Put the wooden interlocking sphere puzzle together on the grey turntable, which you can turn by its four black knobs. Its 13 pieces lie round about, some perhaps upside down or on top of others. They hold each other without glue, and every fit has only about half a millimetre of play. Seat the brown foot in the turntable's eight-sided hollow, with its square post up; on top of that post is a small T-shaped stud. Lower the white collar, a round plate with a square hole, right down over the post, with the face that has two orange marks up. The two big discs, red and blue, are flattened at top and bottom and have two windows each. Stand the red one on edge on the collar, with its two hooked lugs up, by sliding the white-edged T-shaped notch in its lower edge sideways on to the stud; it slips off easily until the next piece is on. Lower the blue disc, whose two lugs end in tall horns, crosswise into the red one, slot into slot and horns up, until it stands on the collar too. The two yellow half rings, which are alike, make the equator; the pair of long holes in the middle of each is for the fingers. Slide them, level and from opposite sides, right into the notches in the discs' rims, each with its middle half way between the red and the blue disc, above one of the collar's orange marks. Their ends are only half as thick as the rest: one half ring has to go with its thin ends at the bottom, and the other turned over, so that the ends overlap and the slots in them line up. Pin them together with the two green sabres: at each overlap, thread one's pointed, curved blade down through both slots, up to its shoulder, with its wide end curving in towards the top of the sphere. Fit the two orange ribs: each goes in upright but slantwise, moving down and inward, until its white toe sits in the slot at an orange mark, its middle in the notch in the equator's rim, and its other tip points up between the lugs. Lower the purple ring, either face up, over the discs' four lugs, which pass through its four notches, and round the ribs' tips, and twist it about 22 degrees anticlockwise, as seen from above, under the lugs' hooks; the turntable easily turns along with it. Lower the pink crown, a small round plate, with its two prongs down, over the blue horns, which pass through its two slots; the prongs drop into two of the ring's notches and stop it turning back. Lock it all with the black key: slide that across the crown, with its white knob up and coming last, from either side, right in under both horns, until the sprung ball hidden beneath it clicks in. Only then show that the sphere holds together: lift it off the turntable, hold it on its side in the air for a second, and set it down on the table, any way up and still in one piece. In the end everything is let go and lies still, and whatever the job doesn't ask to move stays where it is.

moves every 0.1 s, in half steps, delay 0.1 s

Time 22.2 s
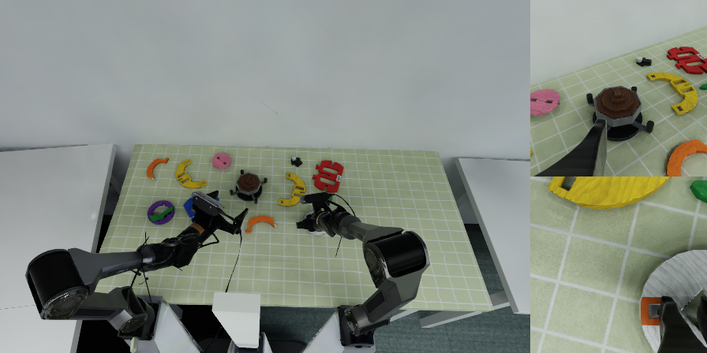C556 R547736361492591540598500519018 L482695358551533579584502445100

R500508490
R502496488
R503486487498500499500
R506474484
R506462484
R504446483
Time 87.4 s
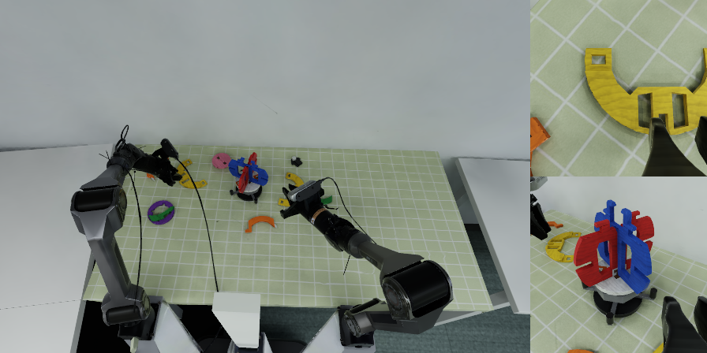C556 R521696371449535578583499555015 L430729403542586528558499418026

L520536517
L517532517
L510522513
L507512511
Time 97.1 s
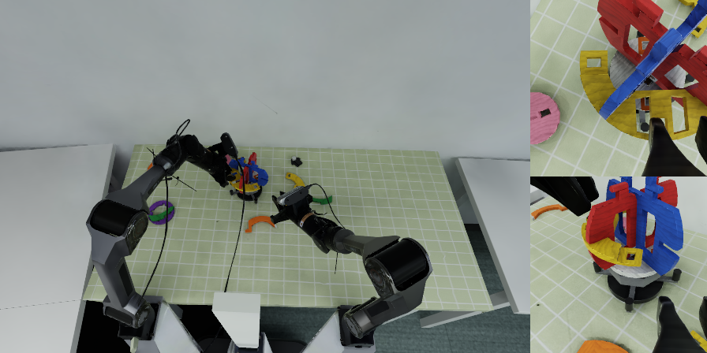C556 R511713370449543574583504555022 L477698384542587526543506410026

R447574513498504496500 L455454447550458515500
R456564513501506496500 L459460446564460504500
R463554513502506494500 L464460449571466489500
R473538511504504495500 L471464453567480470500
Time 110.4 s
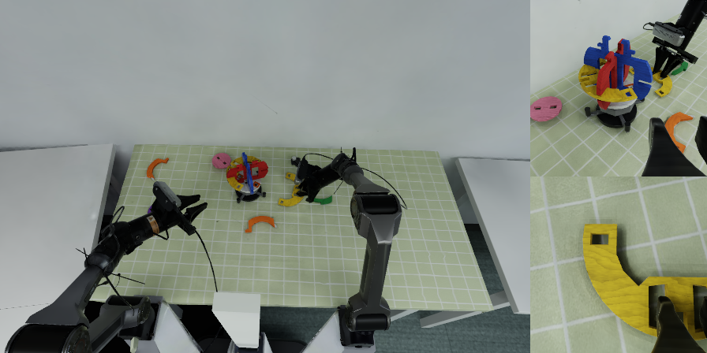C556 R537736391453588512526501597022 L463684352570534563566502425026

R493502499
hold
hold
hold
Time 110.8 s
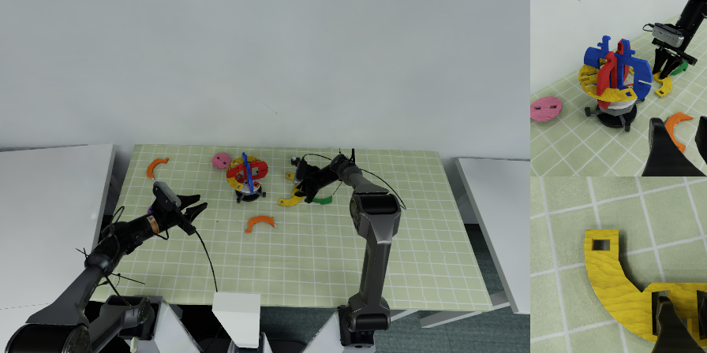C556 R537737391453587512527501596022 L463684352570534563566502425026

hold
R500498500501498498477
R500498500501498498477
R500498500501498498483
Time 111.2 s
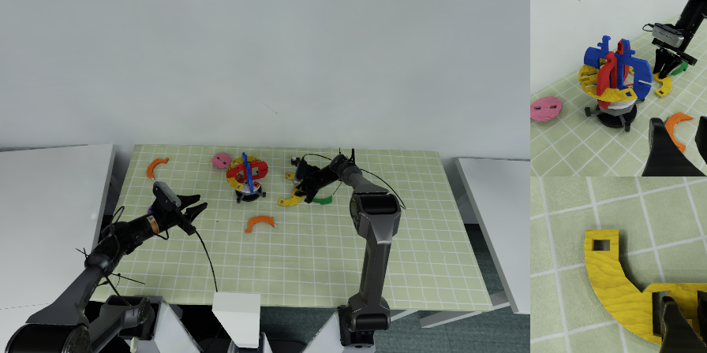C556 R536737391453587512527501596017 L463684352570534563566502425026

R502498501500498500483
R502500501500500500483
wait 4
R502486501
R502474501
R494446492501506498490
R486418483501512498490
R467396455501524498490
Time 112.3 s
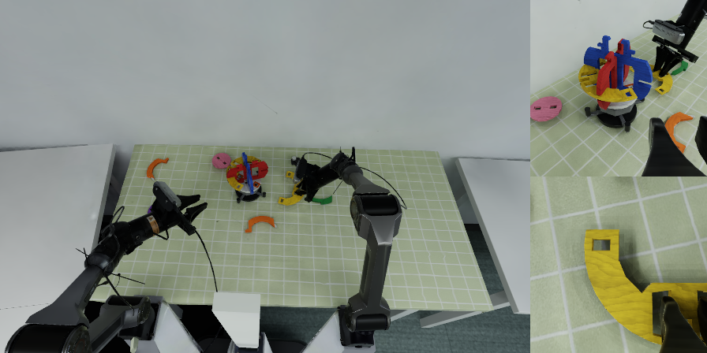C556 R536731391454588515529499596017 L463684352570534563566502425026

R452392429498532499490
R432406425497532500490
R422420438499530502490
R432448467500522503490
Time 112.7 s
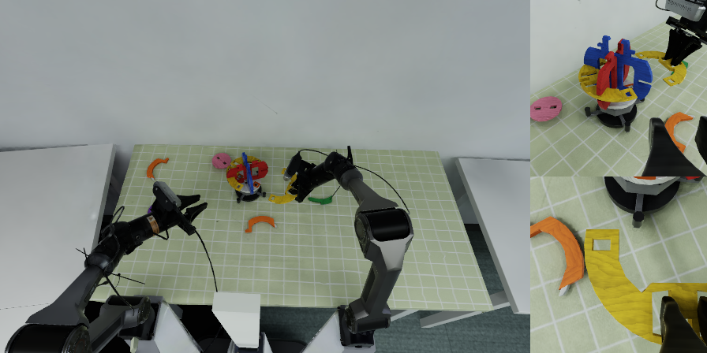C556 R525714379457588520543501590017 L463684352570534563566502425026

R444466490502514504490
R465484505503508503490
R480488512504506501490
R491490514504504501490
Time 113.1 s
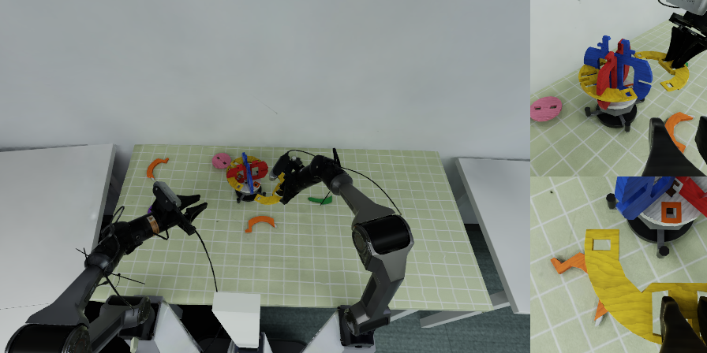C556 R518711377457588521547502588017 L463684352570534563566502425026

R497494510
R498496509
R499498507
R499498507
R499498507
R498498506
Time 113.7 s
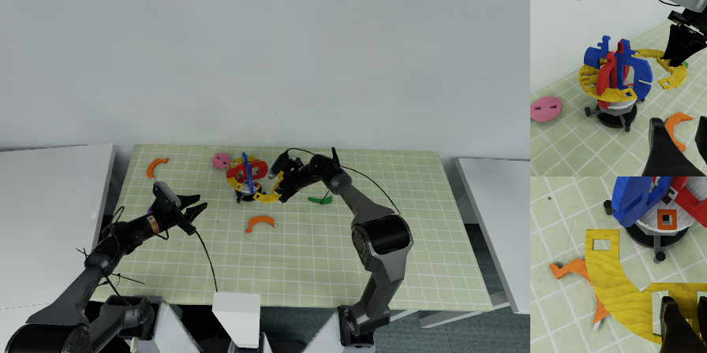C556 R517710378457587522548501588017 L463684352570534563566502425026

R499500504
hold
hold
hold
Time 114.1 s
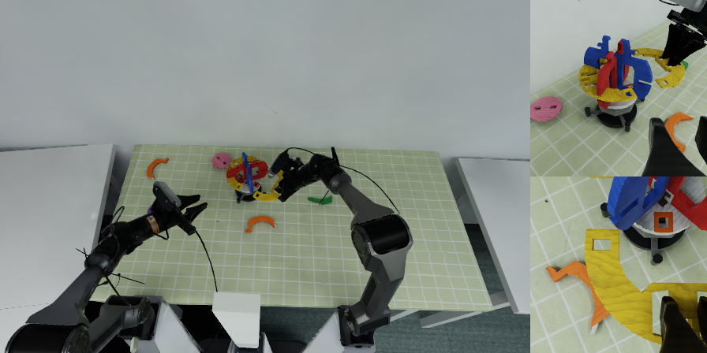C556 R517710379457587523548501588017 L463684352570534563566502425026

hold
R495500503
R489500504
R489498504
R489498504
R488498505
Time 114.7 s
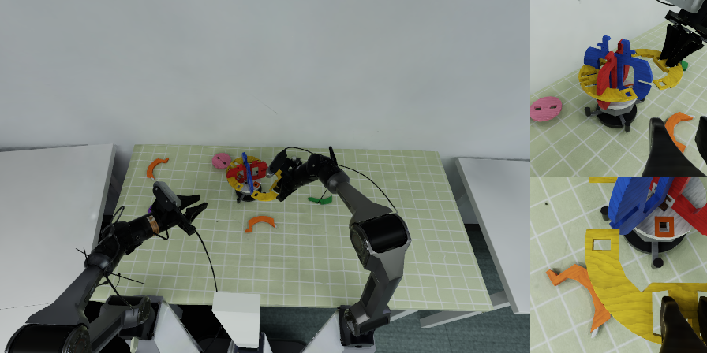C556 R515710379457587523548500588017 L463684352570534563566502425026

R491498505
R488500505
R488498505
R488500505
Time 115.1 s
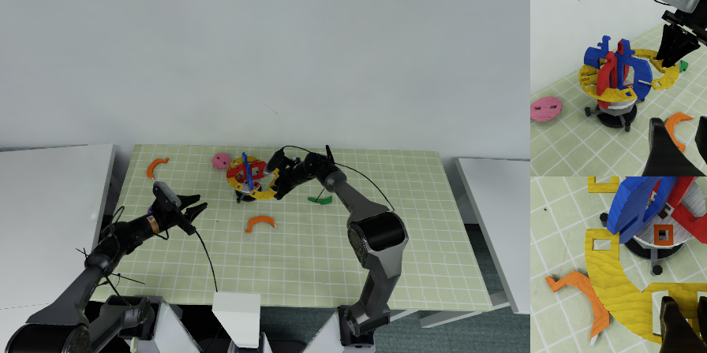C556 R513710381457587523548500588017 L463684352570534563566502425026

R488498505
R486500504
R485500506
R486500504
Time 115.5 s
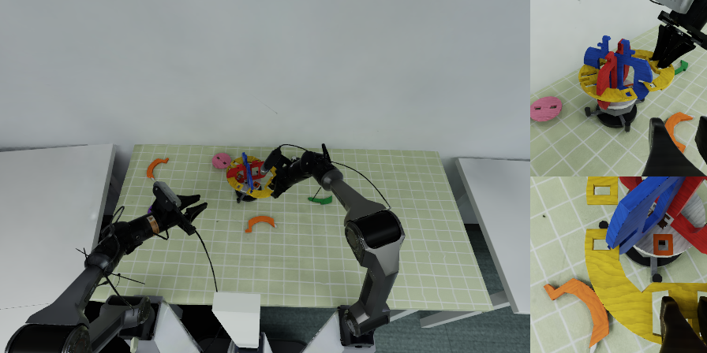C556 R511710382457587524548500588017 L463684352570534563566502425026

R486498504
R486498504
R485500506
R487500503
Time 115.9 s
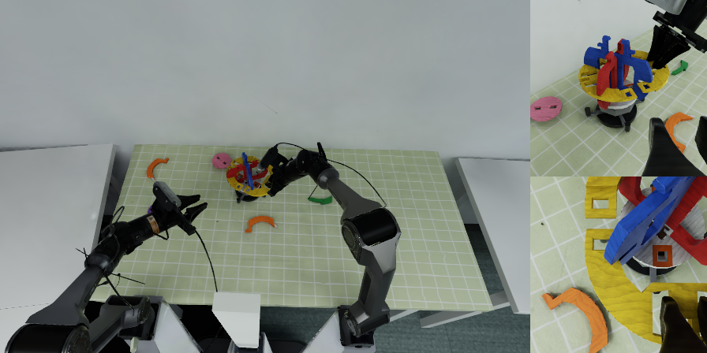C556 R509710384457587524549500587017 L463684352570534563566502425026

R486500501
R486500501
R487500500
R489500501
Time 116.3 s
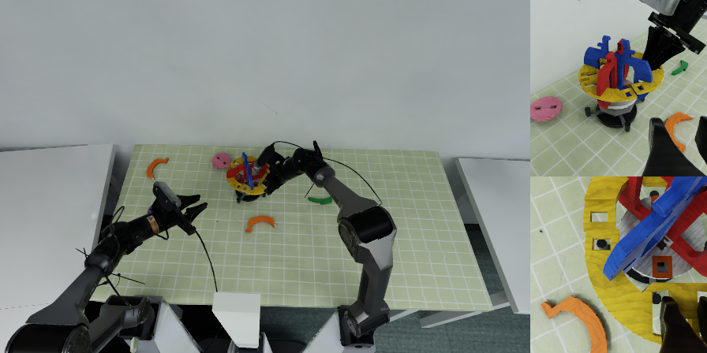C556 R506710385457587524549500587017 L463684352570534563566502425026

R489500501
R490500500
R489500501
R487500503
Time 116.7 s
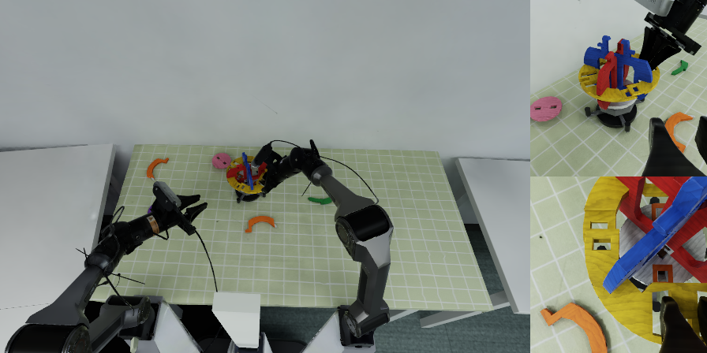C556 R504710386457587524549500587017 L463684352570534563566502425026

R489500501
R486500501
R486500501
R486500501
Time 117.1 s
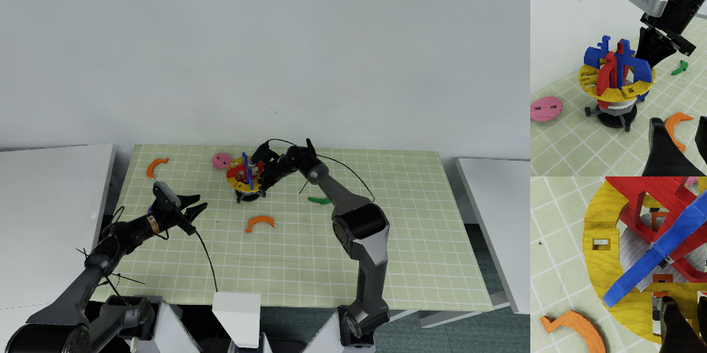C556 R502710387457587524549500587017 L463684352570534563566502425026

R493500499
hold
hold
hold
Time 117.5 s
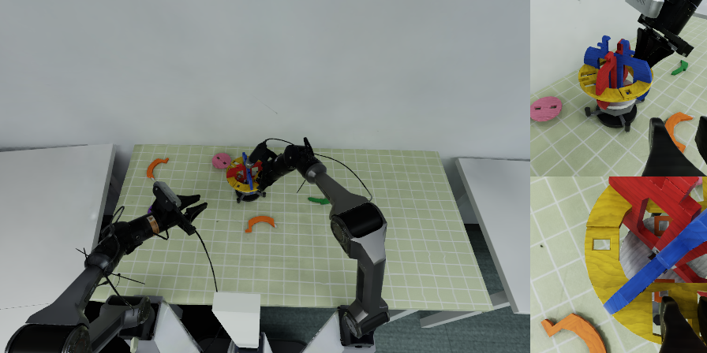C556 R501710387457587523548500588017 L463684352570534563566502425026

R498500499500500500514
R498498499500500500508
R498500499500500500505
hold
hold
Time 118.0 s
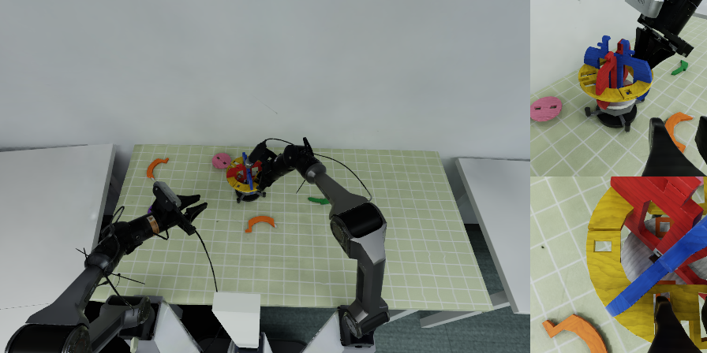C556 R501710387457587523548500588025 L463684352570534563566502425026

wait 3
R507492498
R511482496
R519464490
R526448485
R545450483501500496500
R561460486502500494500
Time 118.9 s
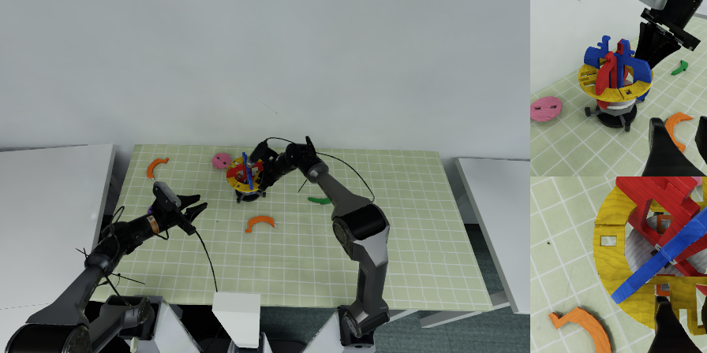C556 R503705385457588523548500588025 L463684352570534563566502425026

R595492485501494480500
R625522481498488467500
R643554484491478454500
R649574486487470447500
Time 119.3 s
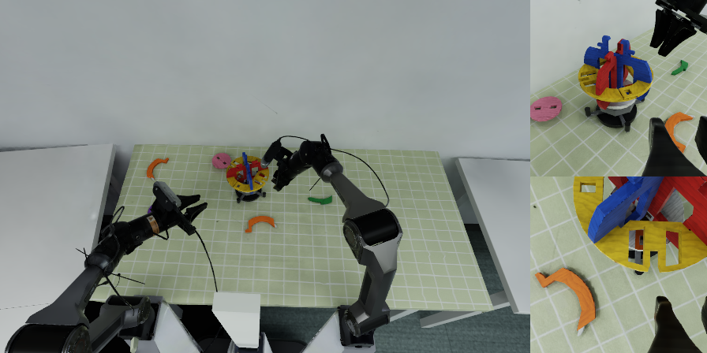C556 R521707384469593521544494590025 L463684352570534563566502425026

R640584488481466451500
R630594488476468454500
R608584488474474463500
R594570490476478470500
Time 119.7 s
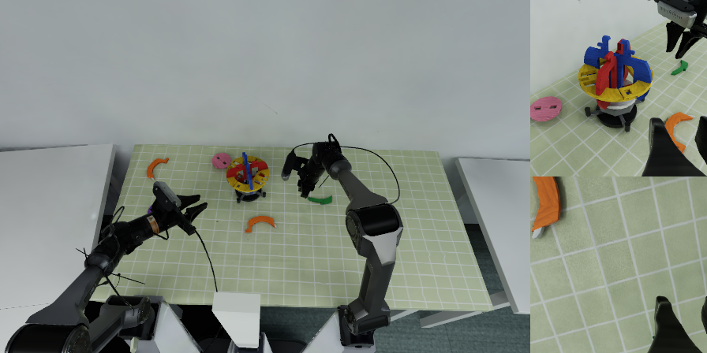C556 R542721384492599508526494596025 L463684352570534563566502425026

R570546493483486480500
R555530493487490487500
R534514494492494494500
R518504494495496496500
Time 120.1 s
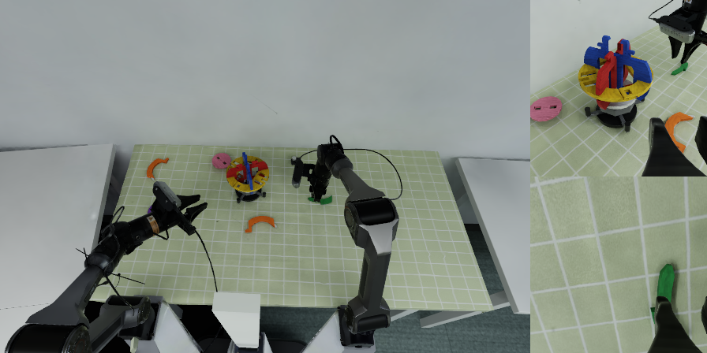C556 R551727383500600501520499598025 L463684352570534563566502425026

R509500495
R507500495
R507500495
R505500494
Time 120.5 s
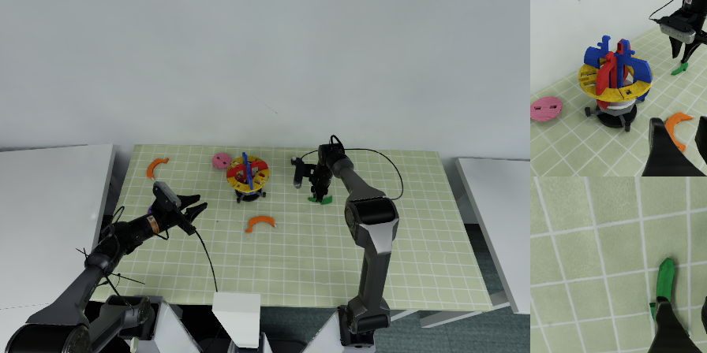C556 R552727383501600501519499598025 L463684352570534563566502425026

R505502494
R505502497
hold
hold
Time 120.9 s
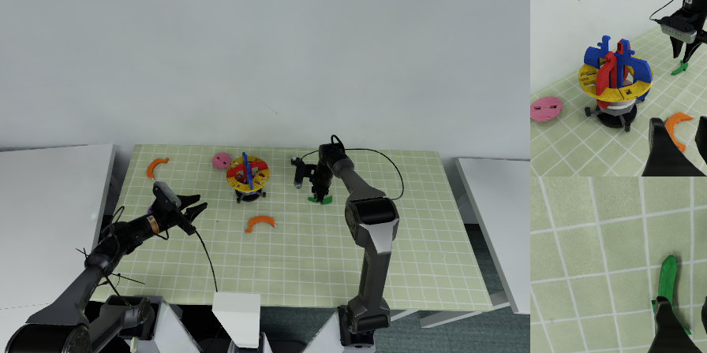C556 R552727383501600500519500598025 L463684352570534563566502425026

hold
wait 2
R501520498
R503540497
R501548498
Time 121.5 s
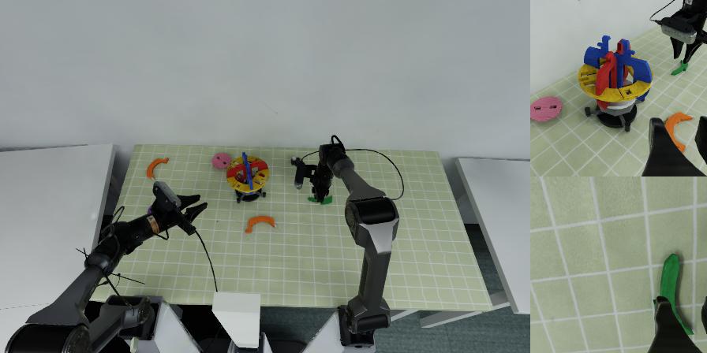C556 R553729382501600498519502598025 L463684352570534563566502425026

R502546501
R499538504
R501534506
R499522504
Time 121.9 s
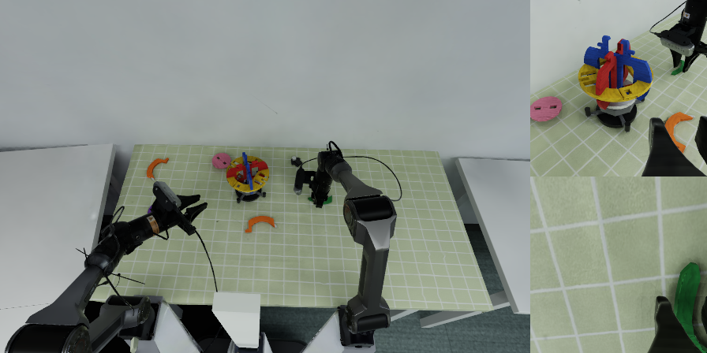C556 R553736381501600498518502598025 L463684352570534563566502425026

R499512504
R499504504
R499502504
hold
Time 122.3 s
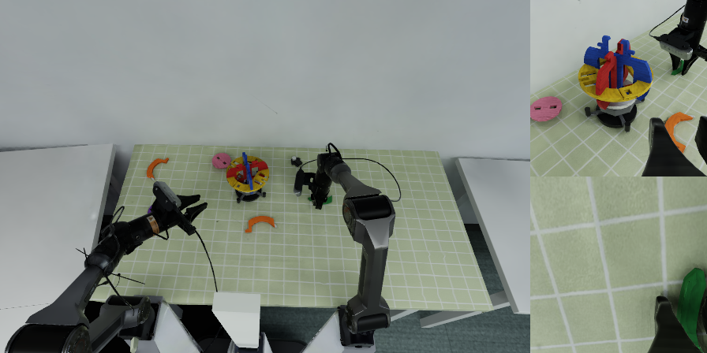C556 R553737381501600498518502598025 L463684352570534563566502425026

hold
hold
hold
R500500500498500499475
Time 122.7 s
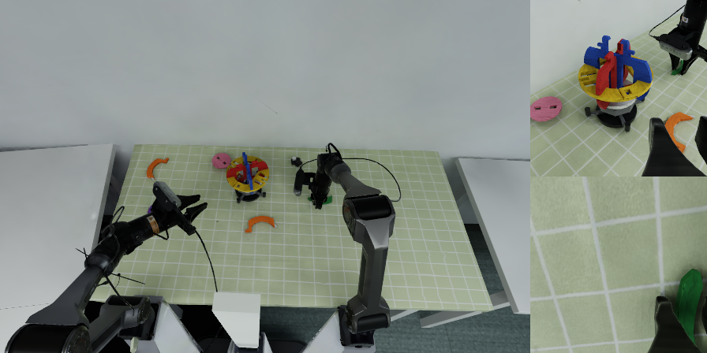C556 R553737382501600499518501598025 L463684352570534563566502425026

R500500500498500499475
R500500500498500499489
R499500502500500500489
R499498502500500500489
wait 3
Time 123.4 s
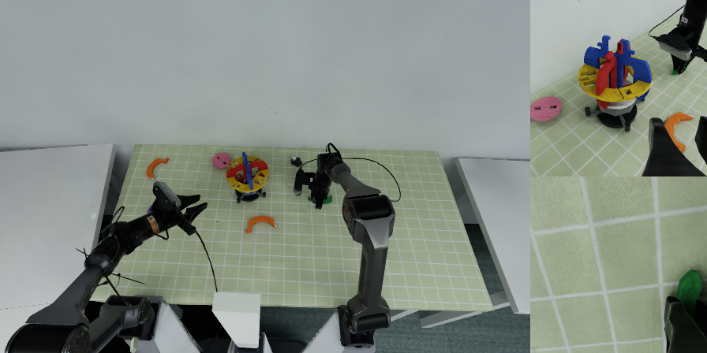C556 R553738382501600499518501598011 L463684352570534563566502425026

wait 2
R498488499 L503500497511502509500
R498476499 L505498497522504518500
R487454494503508505490 L509498492537506533500
R475434490507516511490 L509498489548508542500
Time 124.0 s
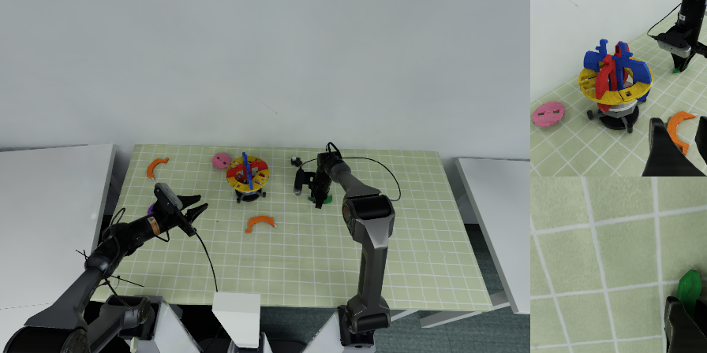C556 R553736382502600498519502598011 L464684351569533564563514424026

R445410478511532525490 L511498486554510550500
R416400464512544536490 L513498485558512556500
R396402453508550543490 L515496482558516561500
R387406451506550546490 L514496480557518563500
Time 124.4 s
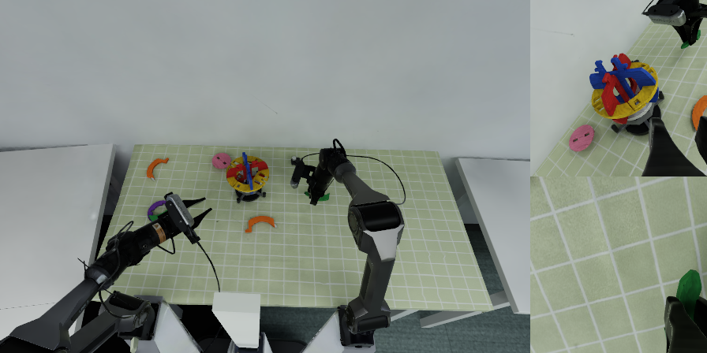C556 R543721378488599505538500592011 L468683348566531569546556431026

R384412448502548548490 L515498479553520565500
R382414451499544548490 L516498477552522566500
R379418452495542550490 L519496477550524568500
R379420452492540550490 L521488478549526566500
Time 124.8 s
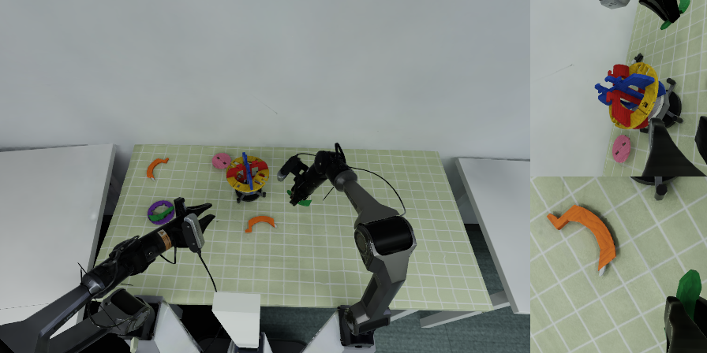C556 R524708369467594509558513580011 L471684343564535568510585448026

R379422449486538551490 L521484478546528567500
R379422449482536550490 L519484480543530570500
R379422449476536551490 L518488478541532573500
R380422447471536551490 L519490477535534573500
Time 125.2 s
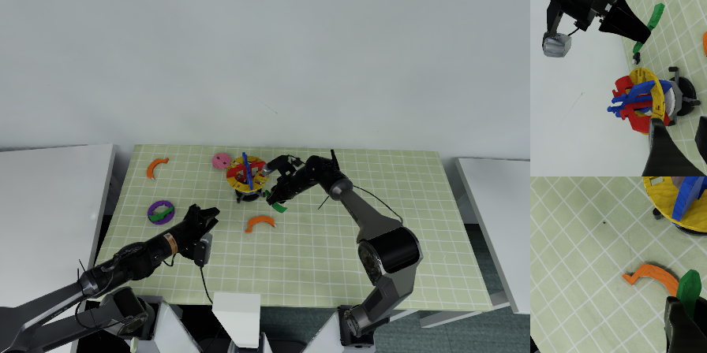C556 R505697361446584509566536566011 L475682339562541567469591473026

R386426450465534549490 L519494477529536571500
R393428453463532547490 L517496480526534569500
R413436461467528540490 L515502482517530561500
R428438471469526534490 L511502486513526553500
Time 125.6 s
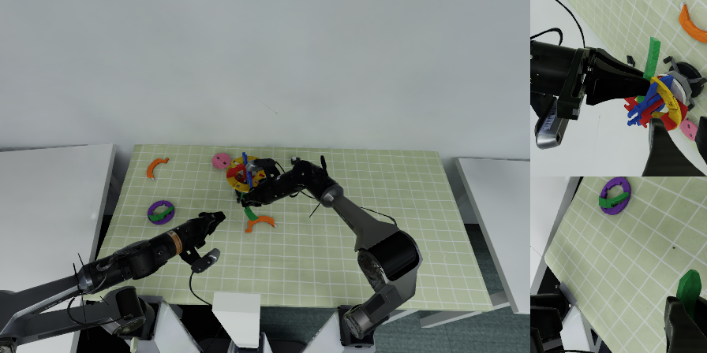C556 R487689353430571504565562544011 L477680335557552563435576497026

R448448481477520528490 L508502491509520539500
R462456489482516522490 L506502492506516531500
R477466496493510515490 L505504494503510518500
R487474500498508509490 L505502497500504510500
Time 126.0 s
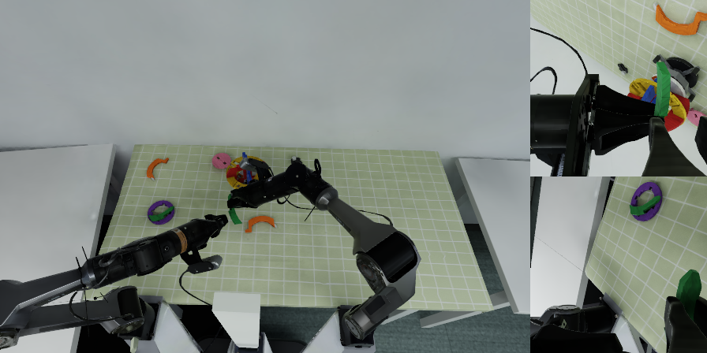C556 R480684350423564502562573530011 L477679334553559561423563507026

R493478502502506507490 L504502498
R496480502502504507490
R496480502503504505490
R496480502503502505490
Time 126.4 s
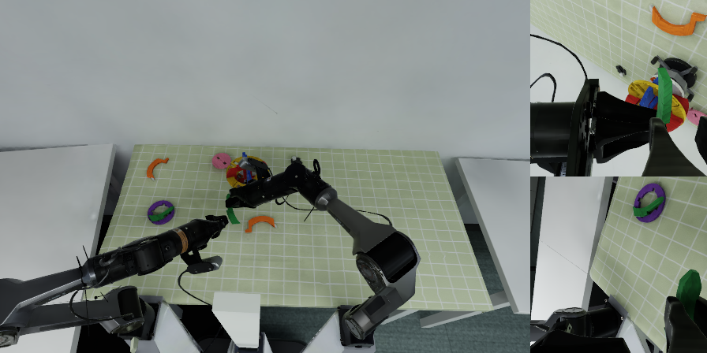C556 R480683350423563502561574528011 L478680334553560560422562506026

R497484500
R497488500
R497492500
hold
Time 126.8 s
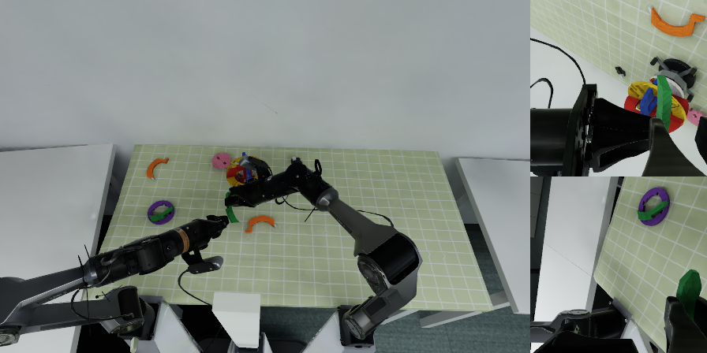C556 R480682350422562504560574529011 L478680334552561560421561506026

hold
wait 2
L510514513502500501500
L521528525502498501500
L527532530
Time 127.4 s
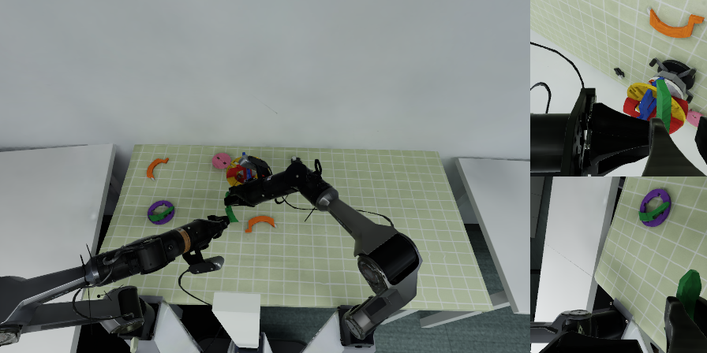C556 R479681350422562504560574529011 L479682335551562560420560506026

L525532529
L520530527
L516524524503498497500
L510516516
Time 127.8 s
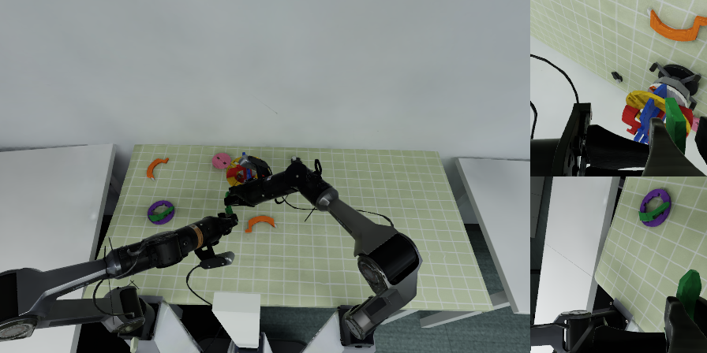C556 R479681350422562504560574529011 L484687339550562560420559506026

L504510508
L500506503
L499506502
L499504502
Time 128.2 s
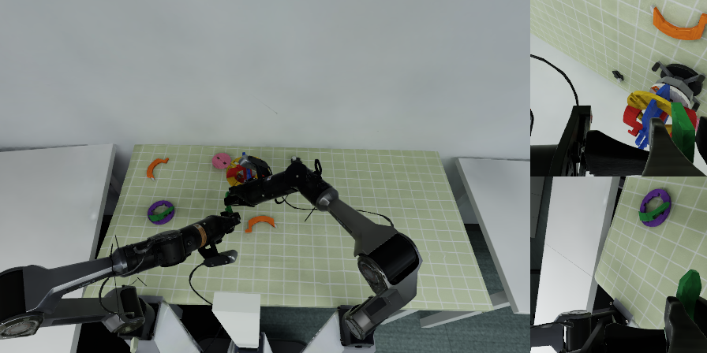C556 R479681350422562504560574529011 L484688340550561561420560505026

hold
hold
L500502500500502500474
L500502500500500500474
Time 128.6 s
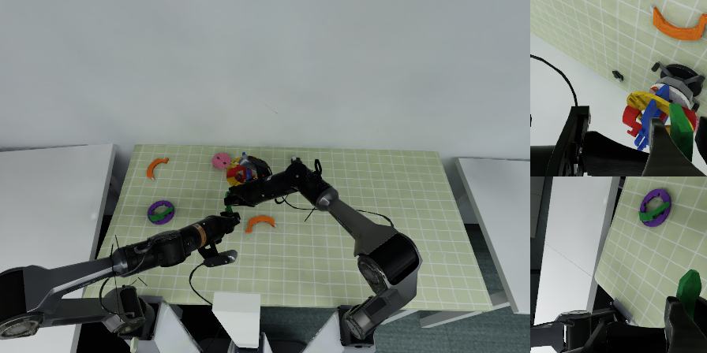C556 R479681350422562504560574529011 L484688341551561561420560505011

L498500499502502501489
L498502499499500502494
L498502499499500502494
L498502499502500501494
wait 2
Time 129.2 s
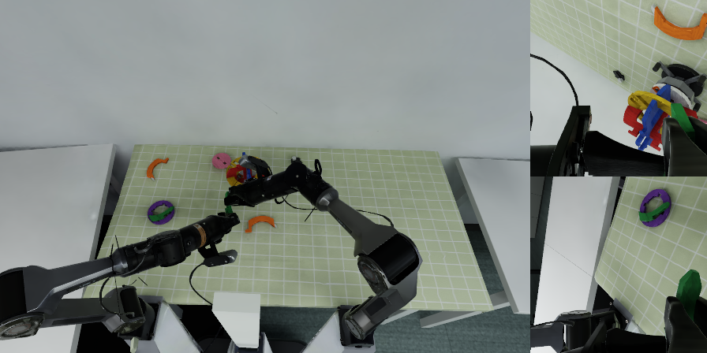C556 R479681350422562504560574529011 L484688341551561561421561506007

hold
hold
R500500500500500500514
R500502500500500500511
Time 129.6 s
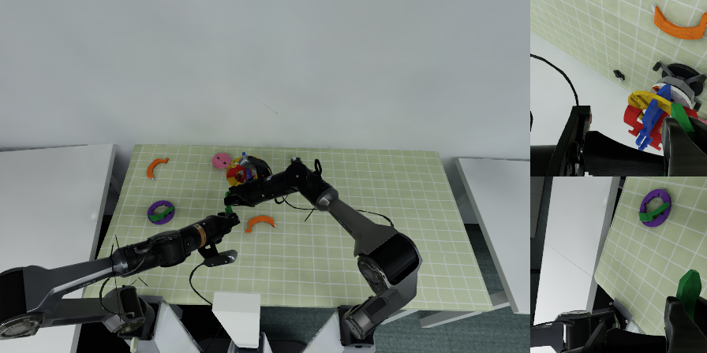C556 R479681350422562504560574529013 L484688341551560561421560506007

R500500500500500500508
hold
L502494501
L502496501
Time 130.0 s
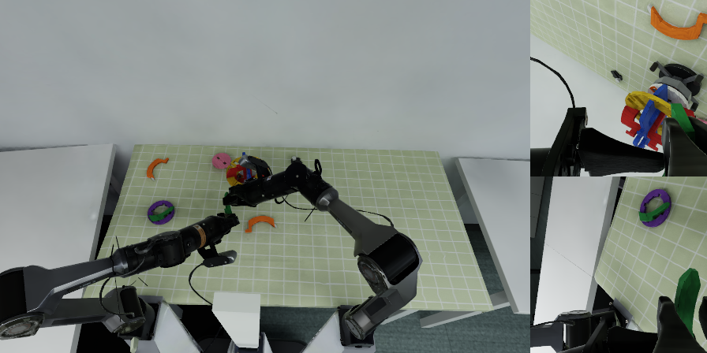C556 R479681350421562504560574529021 L484689341550561561420560506007

R508496499 L502496501
R516490500 L503496500
R527480499 L503496500
R538474498 L502496501
R548474498503504497500 L502496501
R554476501507506495500
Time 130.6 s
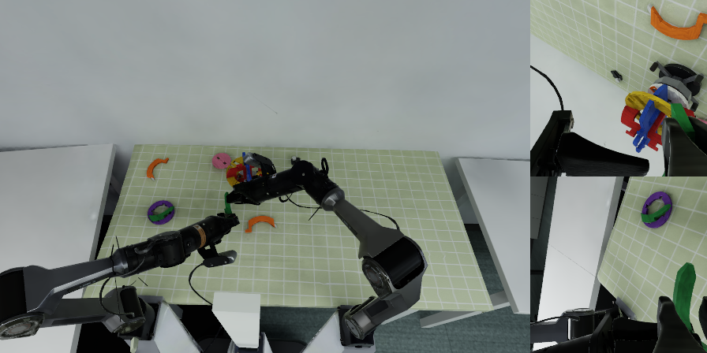C556 R484676350421561505559575529021 L484689341550561561420560506007

R566492511521516487500 L502496507492492491494
R574512520533526478500 L503496513484484482494
R580528532548532470500 L505494522473474467494
R579534542559534466500 L508496528466466456494
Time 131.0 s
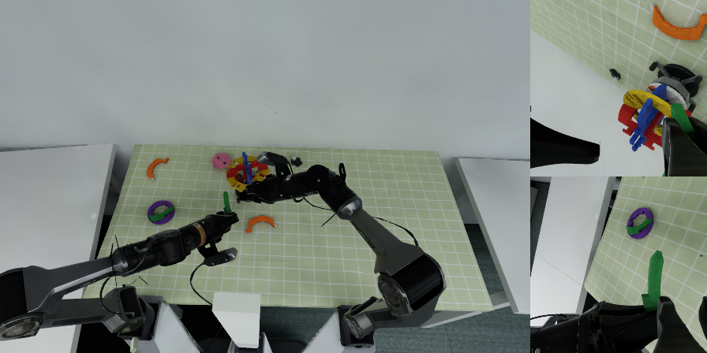C556 R494675352428565524569564534021 L483688342550562561424565496007

R574540546566528467500 L512492536461460447494
R570542547571522468500 L515490541459456440494
R567546551575514469500 L516486547457454436494
R563546550577506470500 L517484548458452434494
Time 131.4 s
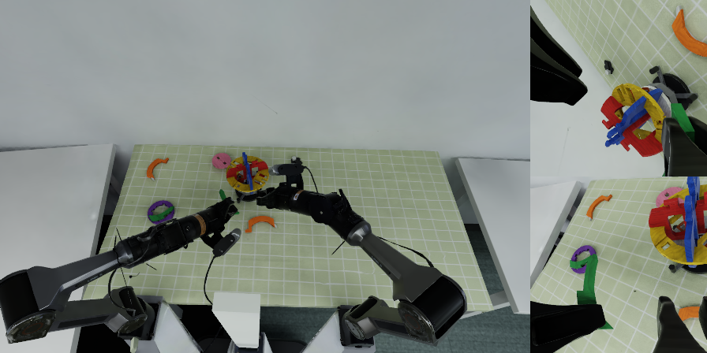C556 R506683359445561556583536542021 L485688348553560560450579464007

R559546548573498472500 L516482552460452433494
R554544547567492475500 L515480554461450431494
R546538541551488485500 L514480558462450432494
R537542533538486492500 L513480560464450431494
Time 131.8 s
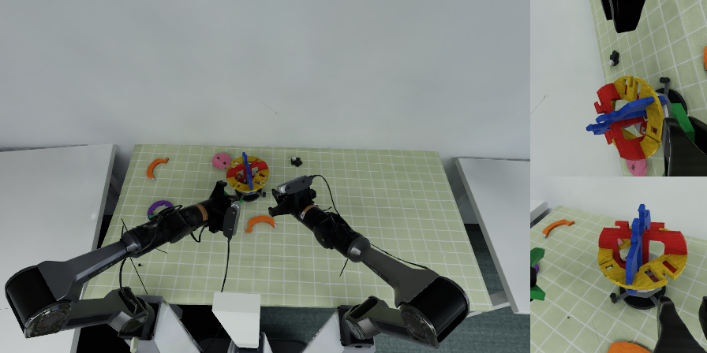C556 R516690367452543576586506551021 L487686356556555562491578438007

R528538523522488495500 L513482563464450431494
R524530518514492499500 L510482563465450429494
R514522509506496499500 L508486566467448431494
R504518501 L504488568467448431494
